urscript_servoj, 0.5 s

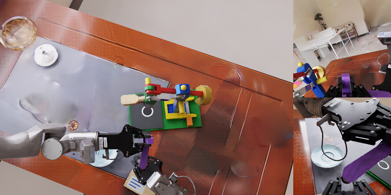R joints 25 53 -90 -110 23 -9 -9, 257 32 79, 38 86 -34, 93 -36 11, 22. L joints -32 60 89 -106 -12 -37 11, 306 19 187, 36 -93 4, -86 -35 -38, 16. Camera 149 -37 1093, 29 11 -95, 35 -94 0
servoj([0.4432, 0.9309, -1.5659, -1.9143, 0.3943, -0.1589, -0.1566]) # right
rq_move(176) # right
servoj([-0.5563, 1.0454, 1.5547, -1.8426, -0.2167, -0.6510, 0.2002]) # left
rq_move(197) # left

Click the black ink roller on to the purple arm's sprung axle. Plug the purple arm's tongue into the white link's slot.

servoj([0.4497, 0.9746, -1.5627, -1.9733, 0.3989, -0.1436, -0.1552]) # right
rq_move(230) # right
rq_move(255) # left
